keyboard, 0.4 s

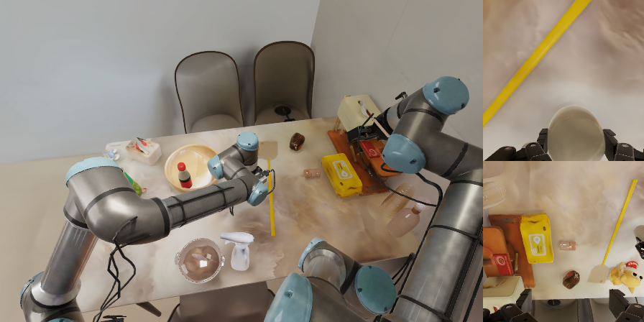R 372 589 557, -8 88 46, -99 -1 -14, 88. L 26 968 620, 1 100 1, -78 1 -63, 63. Camera 1020, 0 78 62, 100 0 0

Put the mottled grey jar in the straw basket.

L> r69 x40
